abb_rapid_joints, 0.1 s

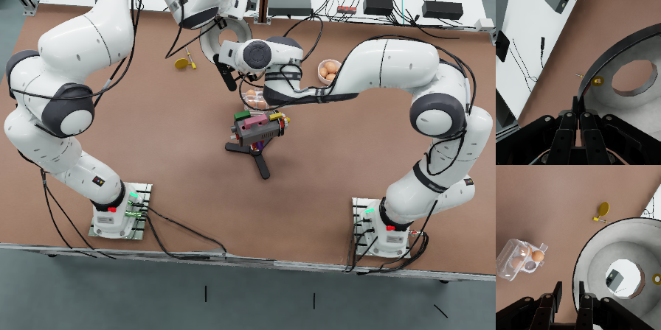R joints 15 22 51 -99 -57 127 -33, 442 67 339, 56 17 -81, 65 52 56, 27. L joints -26 3 -16 -101 34 117 0, 558 173 439, 53 18 -83, -67 -51 -54, 3. Camera -302 10 1276, 36 1 -93, 6 -100 1
T_ROB_R: MoveAbsJ [15.4,22.3,51.2,-99.3,-56.9,127.4,-33.2], vmax, fine, tool0;
T_ROB_R: g_MoveTo 26.8;
T_ROB_L: MoveAbsJ [-25.9,2.7,-15.8,-101.2,33.7,117.3,0.0], vmax, fine, tool0;
T_ROB_L: g_MoveTo 3.5;

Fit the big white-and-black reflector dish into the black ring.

T_ROB_R: MoveAbsJ [17.0,24.2,50.4,-97.8,-58.5,127.3,-32.8], vmax, fine, tool0;
T_ROB_R: g_MoveTo 27.3;
T_ROB_L: g_MoveTo 0.0;
